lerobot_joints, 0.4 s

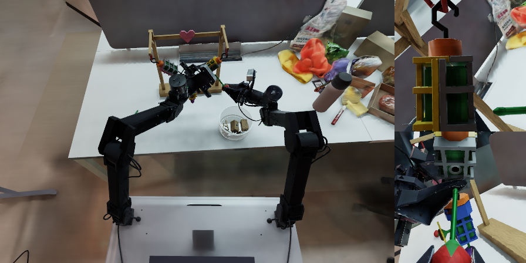R joints 5 121 69 69 -64 37, 483 -94 201, 33 94 11, 88 -26 -40, 30. L joints -29 116 82 36 8 40, 533 -14 257, 80 -60 2, -46 -63 -62, 38. Camera -95 13 865, 48 2 -87, 1 -100 -1
{"right_j1.pos": 4.5, "right_j2.pos": 121.3, "right_j3.pos": 69.3, "right_j4.pos": 68.8, "right_j5.pos": -63.9, "right_j6.pos": 37.3, "right_grip.pos": 34, "left_j1.pos": -29.3, "left_j2.pos": 116.3, "left_j3.pos": 82.4, "left_j4.pos": 36.1, "left_j5.pos": 7.8, "left_j6.pos": 40.0, "left_grip.pos": 43}

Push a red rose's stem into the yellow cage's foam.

{"right_j1.pos": 4.5, "right_j2.pos": 121.0, "right_j3.pos": 69.6, "right_j4.pos": 69.3, "right_j5.pos": -62.9, "right_j6.pos": 36.6, "right_grip.pos": 32, "left_j1.pos": -29.3, "left_j2.pos": 116.3, "left_j3.pos": 82.4, "left_j4.pos": 36.1, "left_j5.pos": 7.8, "left_j6.pos": 40.0, "left_grip.pos": 0}
